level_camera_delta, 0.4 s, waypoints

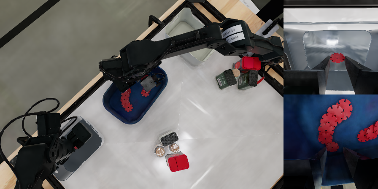R -25 725 188, -6 99 9, -79 1 -61, 35. L -246 710 -77, -1 100 0, 72 1 70, 30. Camera 755, -1 99 15, 100 1 0

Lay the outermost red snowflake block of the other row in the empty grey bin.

R502498501502500503501 L500506500500500500489
